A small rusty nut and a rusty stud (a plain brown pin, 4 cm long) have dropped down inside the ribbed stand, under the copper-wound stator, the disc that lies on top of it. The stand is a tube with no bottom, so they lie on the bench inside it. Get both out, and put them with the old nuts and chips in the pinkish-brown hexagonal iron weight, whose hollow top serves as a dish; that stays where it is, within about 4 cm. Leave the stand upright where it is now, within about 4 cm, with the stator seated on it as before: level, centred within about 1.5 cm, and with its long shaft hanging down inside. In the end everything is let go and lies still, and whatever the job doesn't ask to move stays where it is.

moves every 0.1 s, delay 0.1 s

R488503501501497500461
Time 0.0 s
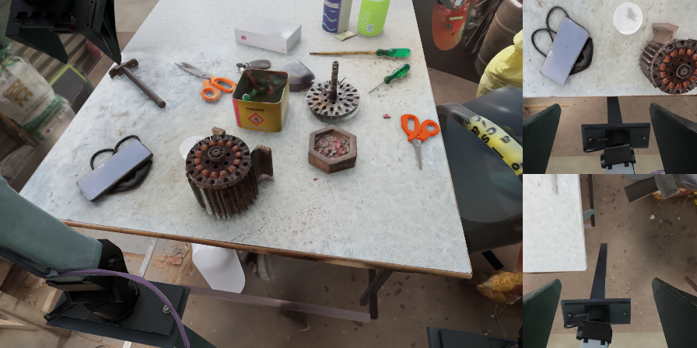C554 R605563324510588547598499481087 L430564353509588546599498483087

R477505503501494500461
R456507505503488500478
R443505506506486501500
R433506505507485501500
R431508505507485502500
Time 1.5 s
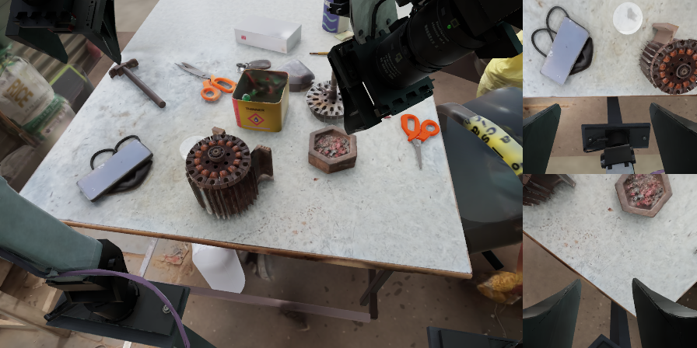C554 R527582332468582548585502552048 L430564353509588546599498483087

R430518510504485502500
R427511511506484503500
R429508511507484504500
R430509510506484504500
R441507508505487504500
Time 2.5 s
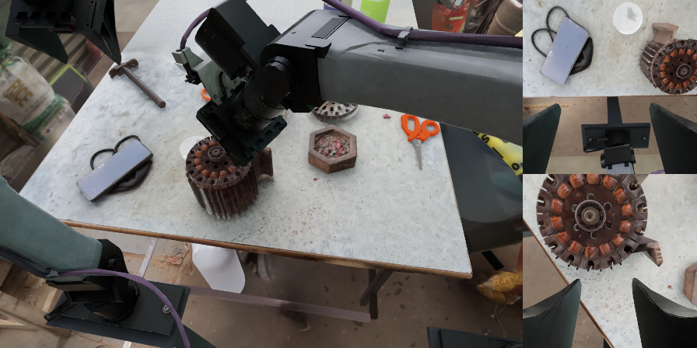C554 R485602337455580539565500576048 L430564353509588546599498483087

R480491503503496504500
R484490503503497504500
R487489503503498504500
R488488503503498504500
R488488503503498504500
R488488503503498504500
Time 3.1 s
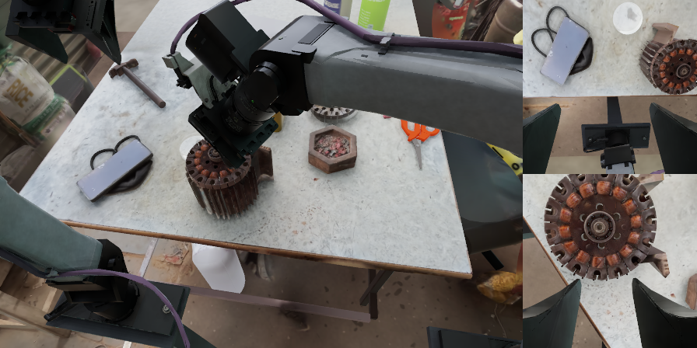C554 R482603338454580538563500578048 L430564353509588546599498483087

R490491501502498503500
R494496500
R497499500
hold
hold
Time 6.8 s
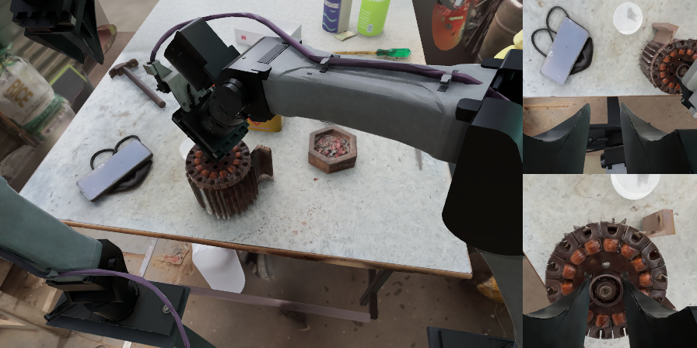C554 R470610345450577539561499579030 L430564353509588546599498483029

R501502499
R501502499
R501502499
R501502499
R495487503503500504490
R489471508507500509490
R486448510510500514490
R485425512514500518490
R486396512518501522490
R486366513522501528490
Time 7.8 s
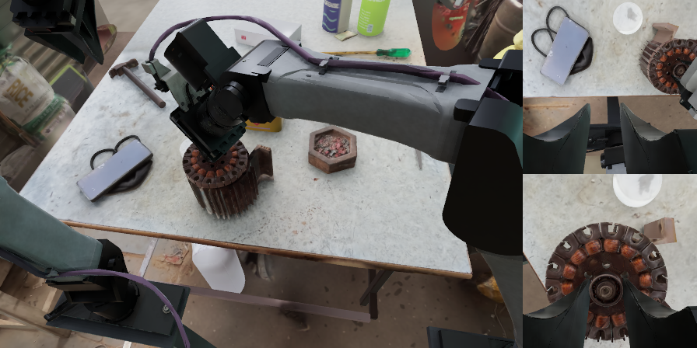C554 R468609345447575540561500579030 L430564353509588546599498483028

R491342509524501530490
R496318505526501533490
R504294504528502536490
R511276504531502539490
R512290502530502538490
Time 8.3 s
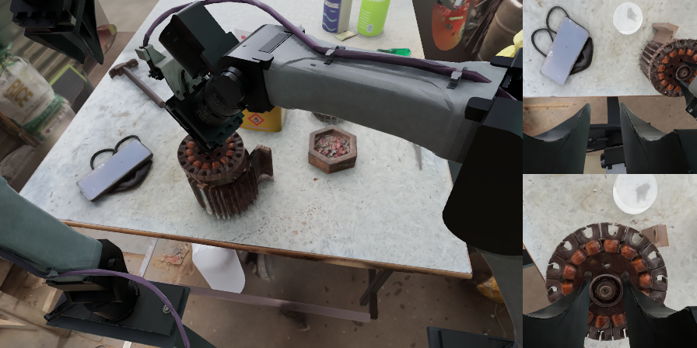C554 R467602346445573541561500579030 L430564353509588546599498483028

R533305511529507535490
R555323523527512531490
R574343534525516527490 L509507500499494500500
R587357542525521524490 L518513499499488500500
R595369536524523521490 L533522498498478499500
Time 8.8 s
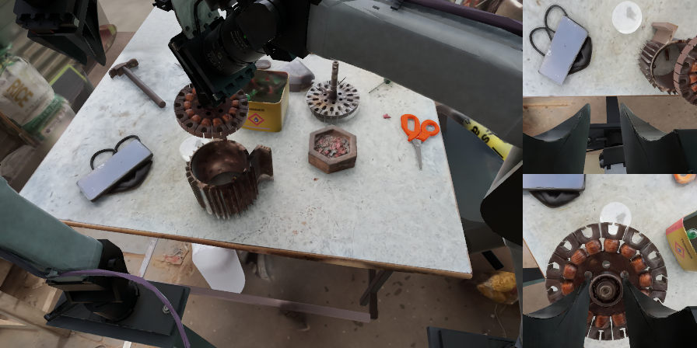C554 R476582354440563550566503575030 L432566353509589545599498484028

R593377526523522519490 L540524495499469499500
R588383511522521518490 L543526495500462499500
R584385502522520518490 L542527496501457499500
R583395493519519515490 L541529499502454499500
R582404489517519512490 L543532503502453499500
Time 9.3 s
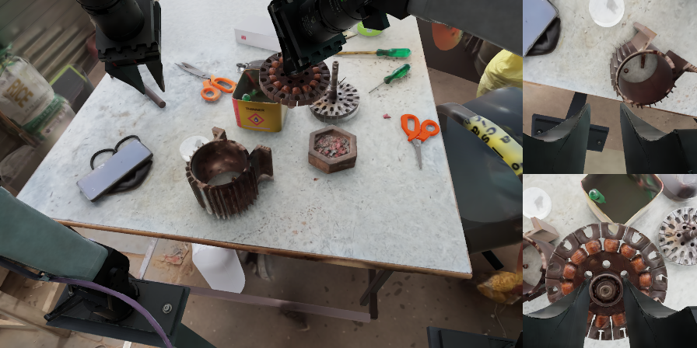C554 R511581366459566563584500554030 L451578350495592539599500514028

R584414486515520510490 L544536505501453500500
R586424487514521508490 L545536504501453500500
R586429489513521506490 L543537503502455500500
R584433489513521504490 L544534506505456499500
R581435489514520504490 L537528507507463498500
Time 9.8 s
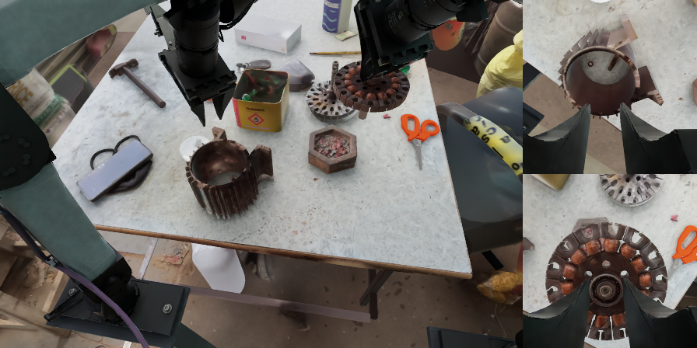C554 R544585361479577560595502531030 L471595349474593525581507559028

R579436489514519502490 L529525507507468498500
R572438488514517501490 L520519507506476498500
R564441488514515500490 L516516507506481498500
R549444489514511500490 L512513506505486498500
R538447489513508499490 L511512504504490499500
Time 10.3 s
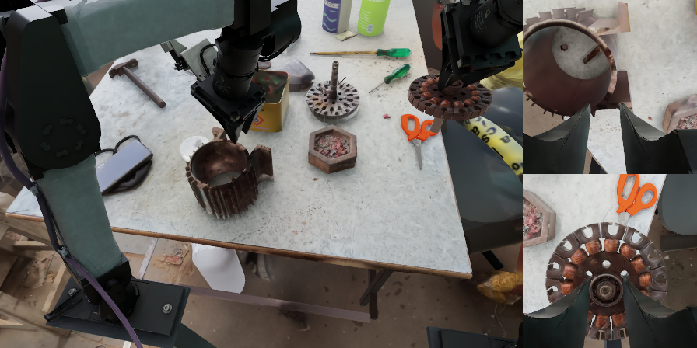C554 R574588357497585552600500505030 L480606349467593518558505581028

R522444494516504500490 L507510502502494500500
R510442498519501500490 L505508500501496500500
R503440501520500500490 L503505500
R502440501520500500490 L502504500
R503438502521500500490 L502504500
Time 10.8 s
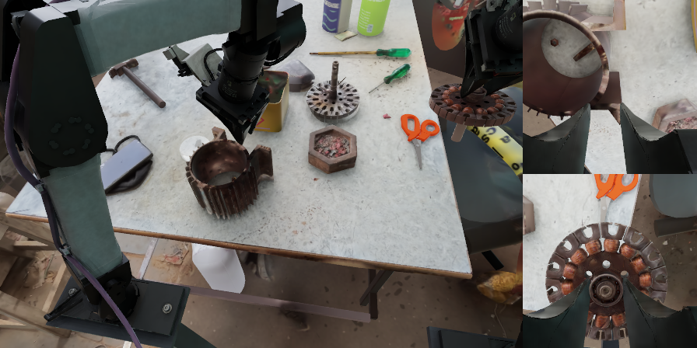C554 R581590354500588548600500500030 L482607350466593517553503585028

R504438502521500499490 L502504500
R503440502520500499490 L502503499
R503445503518501499490 L502502499
R503454505515501499490
R503467504511501499490
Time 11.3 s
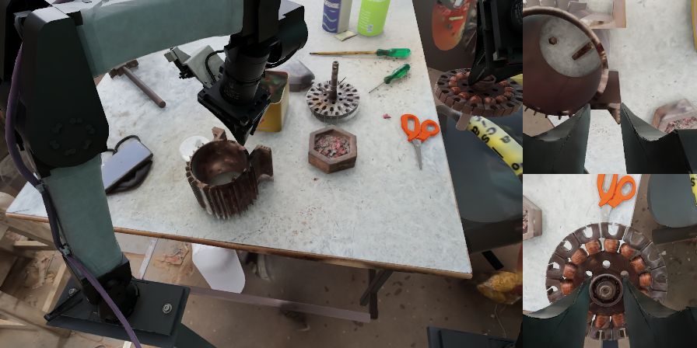C554 R581581354499583556600500501030 L482608350466593517552503585028

R502482503507501500490
R501495502
R501501503
R500503502
R500502502
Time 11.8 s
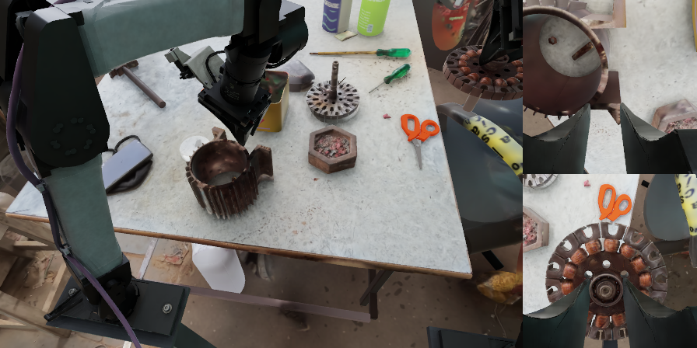C554 R581574354499578563600500501030 L482608350466593517552503586028

R500502502
R500503501
R500503501
R500503501
R500503500
R500503500
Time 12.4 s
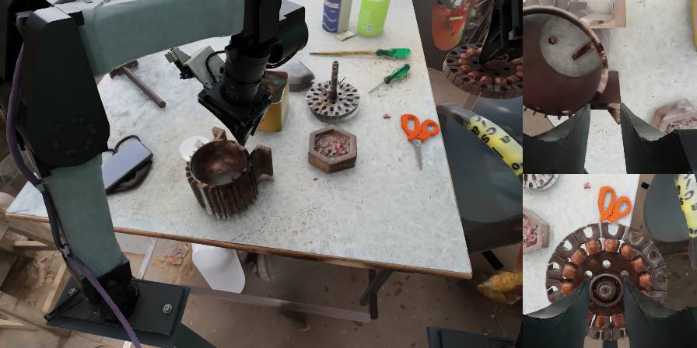C554 R581574354499577563600500501030 L482608350466593517552503586028

R500503500
R500503500 L496510503
R500503500 L492520505
R500503500 L487526505
R500503500 L484525505
R500503500 L500500500
R500503500 L500500500500500500500
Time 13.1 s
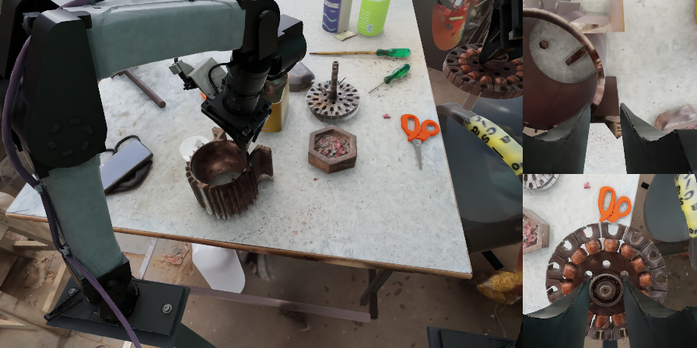C554 R581574354499577563600500501030 L482614351468593519553500585028

R500503500 L501501502
R500503500 L502500503
R500503500 L501500502
R500502500 L501500502
R500503500 L501500502
R500502500 L501500502
R500502500 L501500502
R500502500 L501500502
R500502500 L501500502
R500502500 L498497504500499500507
R500502500 L494495505500499500507
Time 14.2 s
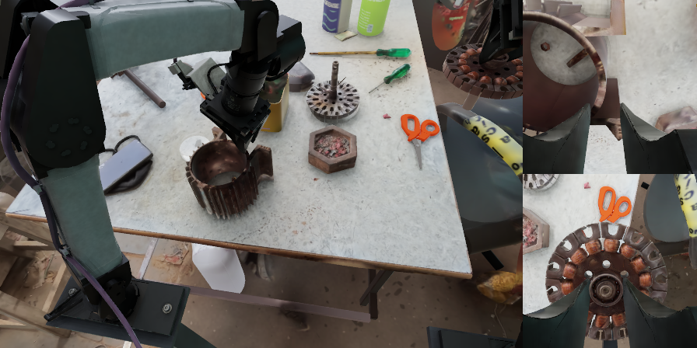C554 R581574354499577563600500501030 L482614351467593519553501585030

L489495506
L485494508499499500500
L485494507
L487495505
L492497502500503500500
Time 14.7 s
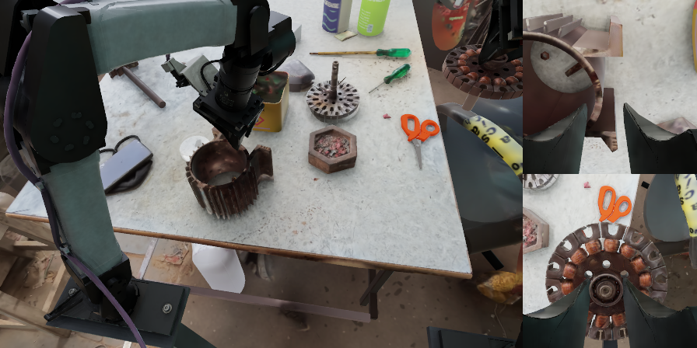C554 R581575355499578563600500501030 L478614354466592517549502587035

L494500499499504500500
L496505498499504500500
L495510496499503501500
L494514495499503501500
L494517495498503501500
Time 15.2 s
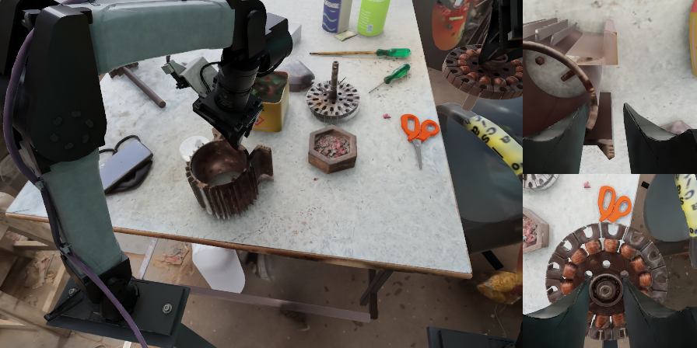C554 R581575355499578563600500501030 L478617355467593518550500587035

L493516495498503501500
L494515495498503502500
L493512495498503502500
L494509495498502502500
L494505495498502501500
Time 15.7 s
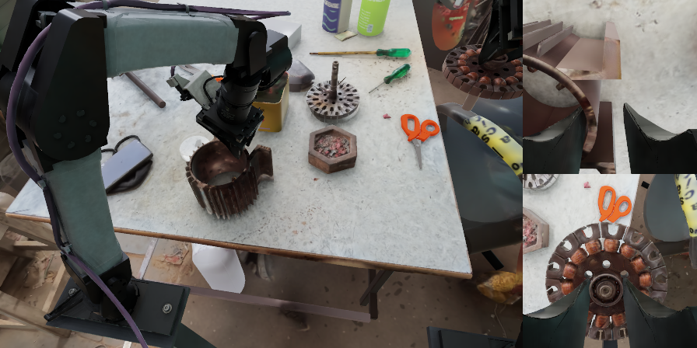C554 R581575355499578563600500501030 L478623355467593518550501587035

L494502496499502501500
L494501496499503501500
L495500496499503501500
L495499496499502501500
L495498496
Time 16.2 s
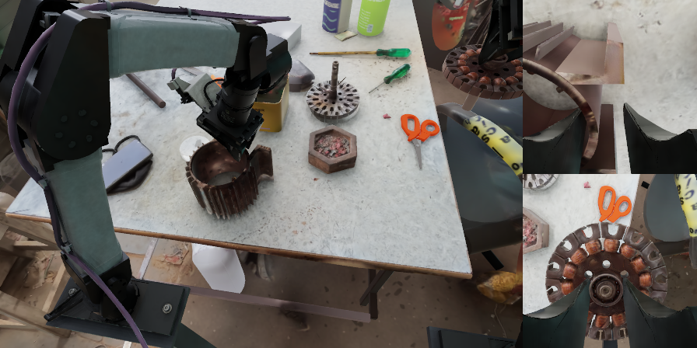C554 R581575355499578563600500501030 L478625355467593518550501587035

L496498497
L497497499
L498496500
L499495500
L499495500
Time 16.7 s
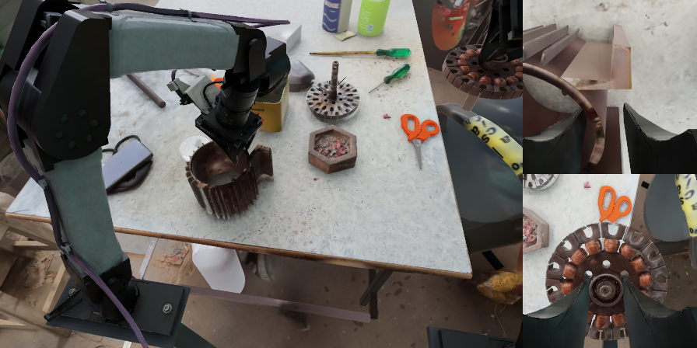C554 R581575355499578563600500501030 L477625354466592517551503586035

L500495501
L500495501
L500497501
hold
hold
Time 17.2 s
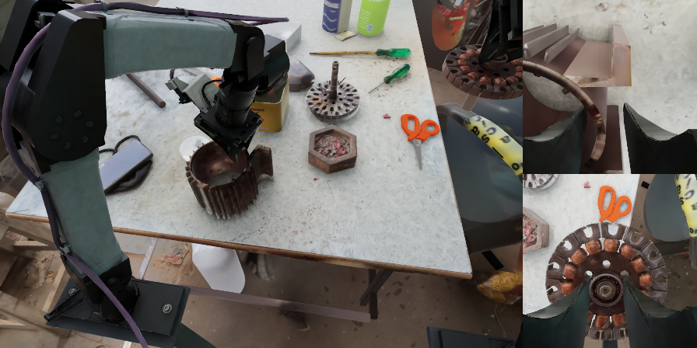C554 R581575355499578563600500501030 L477624354467593518552502586035

hold
hold
L500500501500500500465
L500500500500500500465
L501500501500500500485
L501500501500500500491
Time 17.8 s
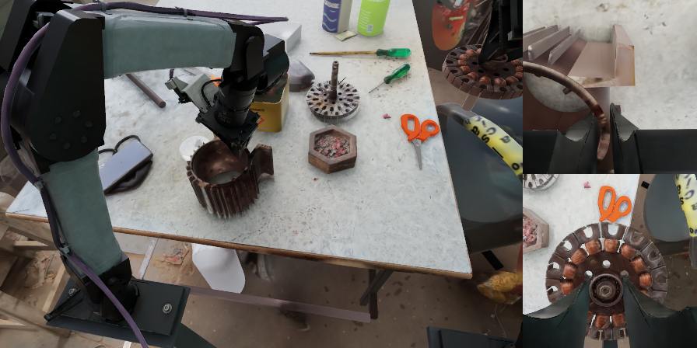C554 R581575355499578563600500501030 L477624354467593518552502586009

L501500501500500500491
L501500501500500500491
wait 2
L499496501
L498491500501501501491
L496475499
L494458499502502502491
L502444495502509501491
L515434497506515498491
L532444497510524494491
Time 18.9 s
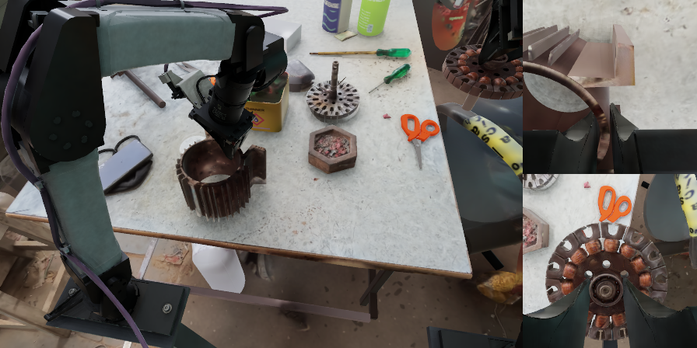C554 R581575355499578563600500501030 L474619350461592512552511585009

L541455488510532494491
L542465479507536495491
L541467477506537496491
L539467478507537496491
L539466479507537496491
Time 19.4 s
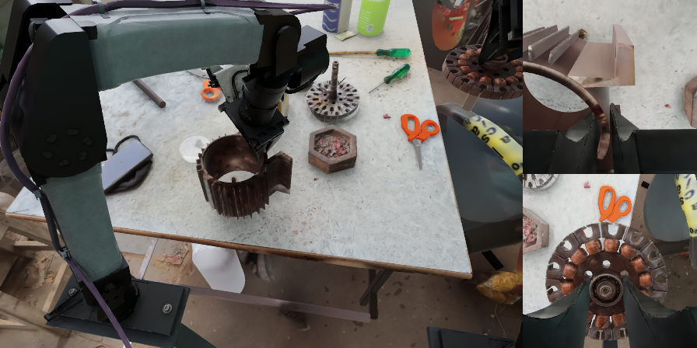C554 R581575355499578563600500501030 L490615343472592526579507561009

L543465479508538496491
L546465479508538495491
L556465481508537494491
L565465483508536494491
L572469486508532495491
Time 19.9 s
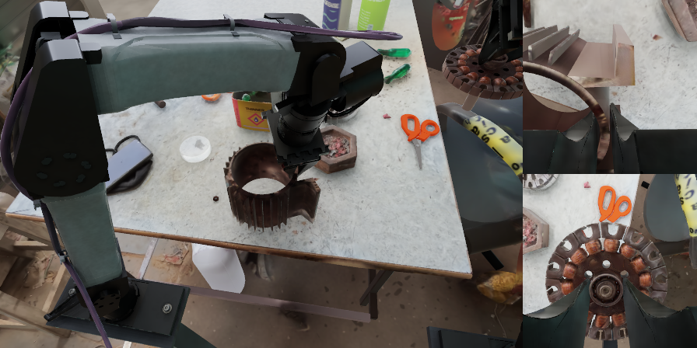C554 R581575355499578563600500501030 L506613332488593536598505520009

L574474487507529495491
L567479491507523495491
L557481493507519495491
L537491497506513496491
L523500500505509497491
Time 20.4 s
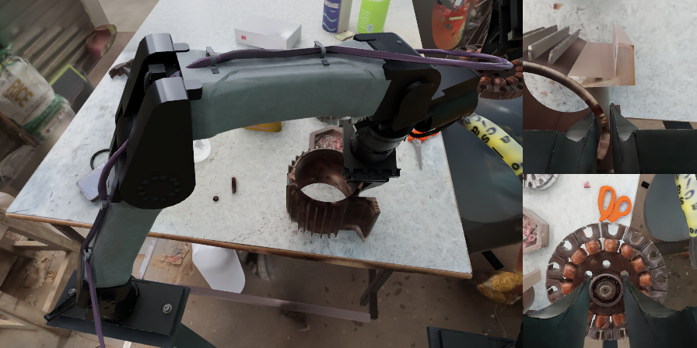C554 R581575355499578563600500501030 L532617326502593537600502490009

L513503502504505497491
L508505502504504498491
L504502500503503499491
L501500498501503500492
L500500498501503500491
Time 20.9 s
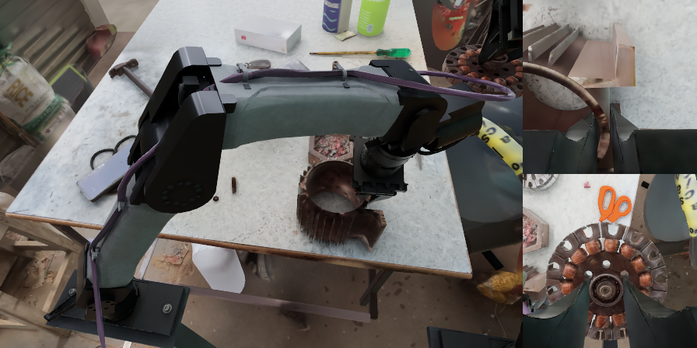C554 R581575355499578563600500501030 L536624325503593536599502487009

L500500498501503500491
L500500498501503500491
L499500498
L499500498
L499500498
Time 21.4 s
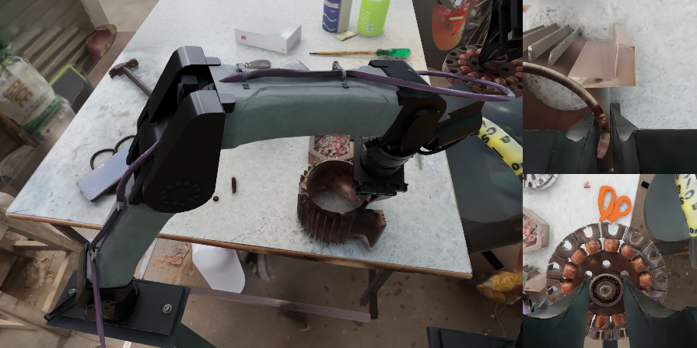C554 R581575355499578563600500501030 L536624325504593536599501486009

L499500498
L499500498
L499500498
L499500498
L499500498
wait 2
L499500498501501501522
L499500499501501501522
L500500499500500501518
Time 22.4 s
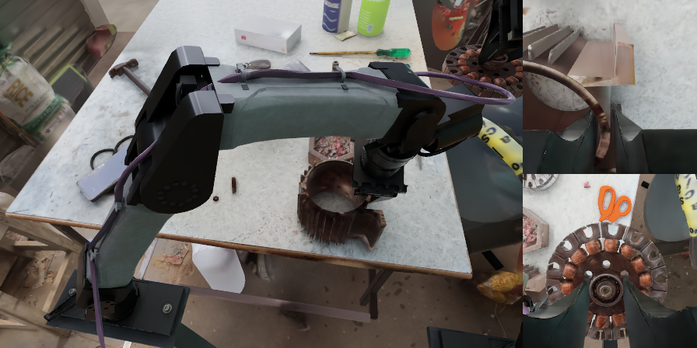C554 R581575355499578563600500501030 L536624325504593538599502483021

L500499502499497499500
L501499504498496498500
L502499503498496498500
L502499502498497498500
L503499501498497498500
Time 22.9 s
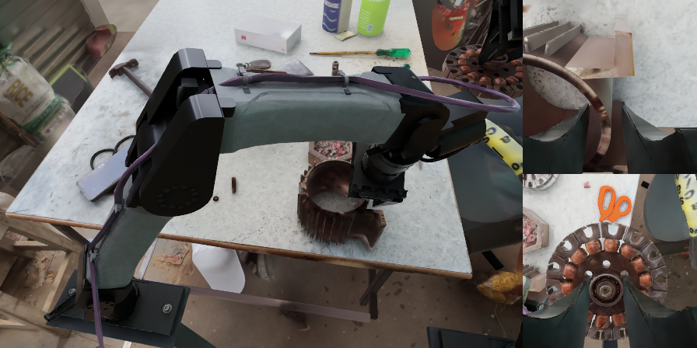C554 R581575355499578563600500501030 L536624324503592538598504482031

L503499501499498498500
L504486500500499495500
L503474500501499492500
L502450501503499487500
L500430501505500482500
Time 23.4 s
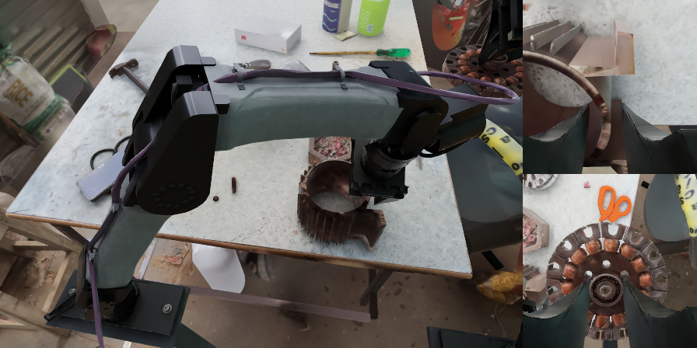C554 R581575355499578563600500501030 L536621324506592538599500484031

L477440509503497486500
L454461516500494493500
L434495523496492503500
L428515524494492508500
L428528521493494510500
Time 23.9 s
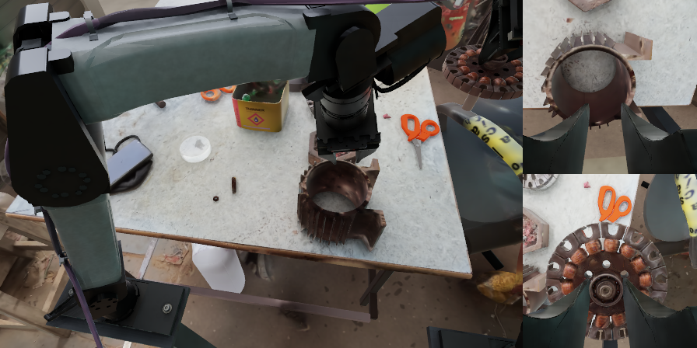C554 R581575355499578563600500501030 L521600330515590541599486494031

L430530519493496509500
L433534518494498508500
L435539517494499507500
L439545514495500507500
L441548512494501507500
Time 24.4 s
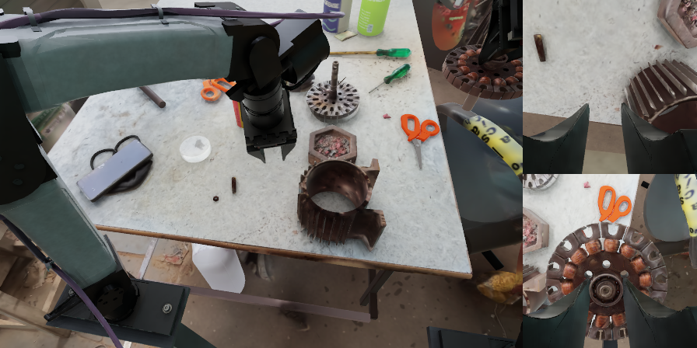C554 R581575355499578563600500501030 L493612341502594535599495509031

L452545507495503506500
L461540504495504505500
L474532500497505504500
L481528498497505503500
L486524497497505503500
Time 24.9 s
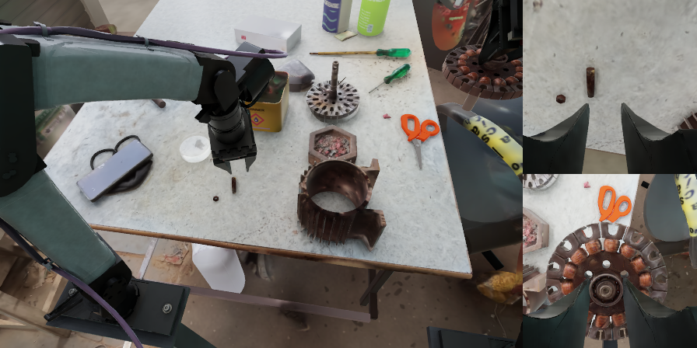C554 R581575355499578563600500501030 L477627346497595532599499513031

L488522495497505503500
L491518494497504503500
L493515493497504503500
L495513494497503502500
L495512494497503502500
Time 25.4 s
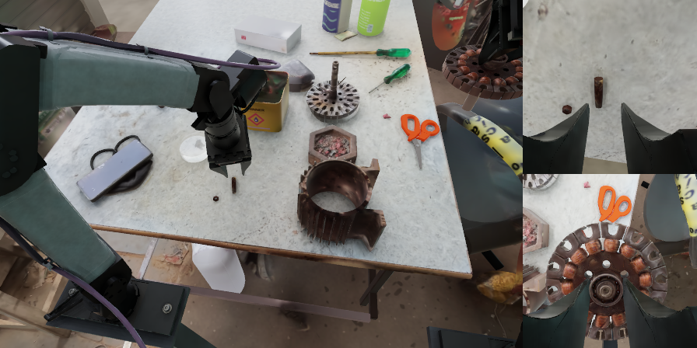C554 R581575355499578563600500501030 L474631347497595532599499512031

L495512493497503503500
L495512493497503503500
L496510495497503502500
L498507497498502502500
L499505498
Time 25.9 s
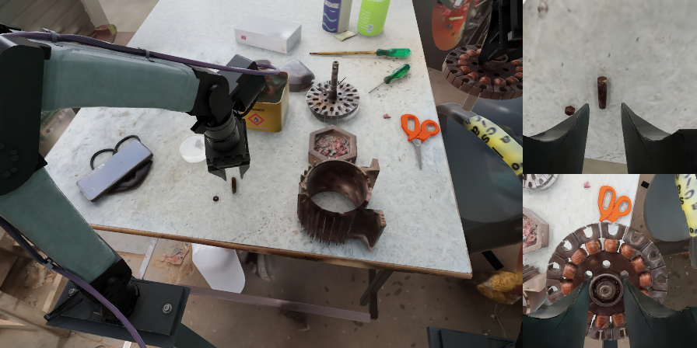C554 R581575355499578563600500501030 L473632346497595531600500510031

L499503499
hold
hold
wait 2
L500506500
L500512500
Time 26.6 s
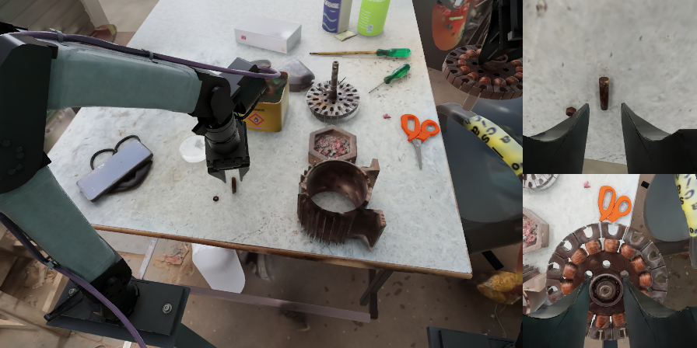C554 R581575355499578563600500501030 L473634346496595530600501509031

L499515499
L499513499
L499509500
L500507500
L500504500
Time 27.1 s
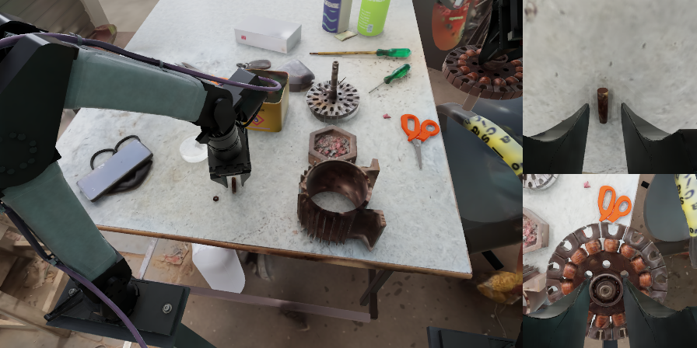C554 R581575355499578563600500501030 L473639346496595530600501509031

hold
hold
hold
L499500500500500500469
L500500501500500500469
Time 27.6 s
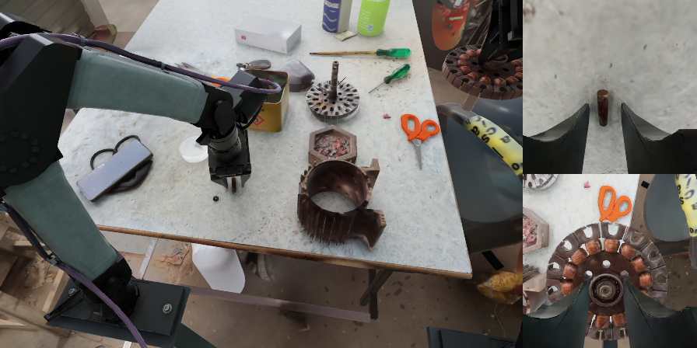C554 R581575355499578563600500501030 L473639345496595530600501509022

L499501500500500500487
L500500500500500500492
L500500500500500500492
L500500500500500500492
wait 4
L502489502503500497492
L504477505507500495492
L512458510511501491492
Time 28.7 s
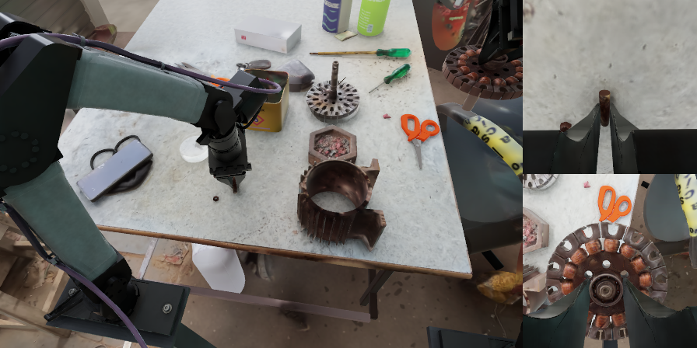C554 R581575355499578563600500501030 L473639345496595530600501509008

L521439517515501488492
L539439522511502493492
L556444525505504497492
L569461527500504502492
L570480525496502505492
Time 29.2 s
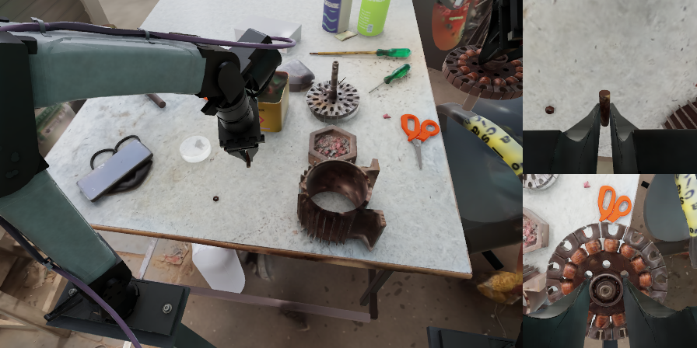C554 R581575355499578563600500501030 L485622351503593537600496503008

L571490526497501504492
L572491527500500502492
L568491527503500499492
L564494526505499497492
L548503520505498497492
